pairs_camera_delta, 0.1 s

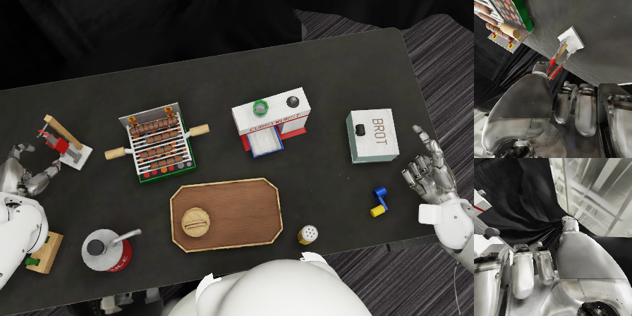R 409 -41 946, -60 -70 -38, 5 44 -89, 78, tips -53 -57 202, -50 -148 202, -17 -80 100, 3 -81 93, 21 -87 83. L -451 4 989, 30 -31 90, -88 -45 14, 58, tips -41 70 200, -41 141 201, -12 80 100, 8 81 93, 26 87 83. Camera 1070, 0 -30 -95

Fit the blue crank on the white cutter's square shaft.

R: position x=+1 y=+17 z=-7 rotation rx=-5.2 ry=-11.9 rz=+10.5 grip=+2 index index_x=+0 index_y=+0 index_z=+0 ring ring_x=+0 ring_y=+0 ring_z=+0 | L: position x=+0 y=+0 z=+0 rotation rx=+0.1 ry=+0.0 rz=+0.1 grip=-1 thumb thumb_x=+0 thumb_y=+0 thumb_z=+0 index index_x=+0 index_y=+1 index_z=+0 middle middle_x=+0 middle_y=+0 middle_z=+0
